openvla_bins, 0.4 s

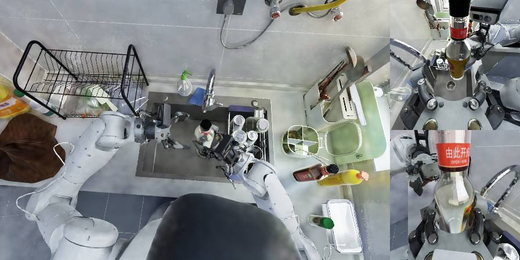R 20 14 686, -80 -59 14, 60 -76 26, 69. L -20 8 661, 98 3 21, 4 95 -31, 97. Camera 931, 0 -32 -95

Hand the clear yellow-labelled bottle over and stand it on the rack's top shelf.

128 124 116 128 128 128 59 128 131 138 128 128 128 207
